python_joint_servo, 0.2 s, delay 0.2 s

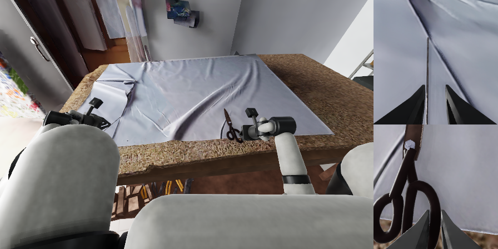R joints 9 17 6 -127 14 80 -13, 520 -215 14, 54 20 -81, 14 -98 -15, 13. L joints -4 49 14 -88 12 34 -55, 564 460 41, 59 -31 -74, -45 -89 1, 23. Torso joints 704. Base. Camera 64 59 551, 70 0 -72, 0 -100 1
right.servo_j([0.163, 0.291, 0.105, -2.221, 0.236, 1.390, -0.222])
right.gripper.move(0.013)
left.servo_j([-0.076, 0.848, 0.240, -1.527, 0.206, 0.589, -0.952])
left.gripper.move(0.023)
torso.move(0.704)
base.move(0.000, 0.000, 0.000)

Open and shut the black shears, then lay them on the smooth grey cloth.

right.servo_j([0.162, 0.291, 0.105, -2.220, 0.235, 1.380, -0.221])
right.gripper.move(0.024)
left.servo_j([-0.067, 0.848, 0.249, -1.495, 0.198, 0.532, -0.947])
left.gripper.move(0.022)
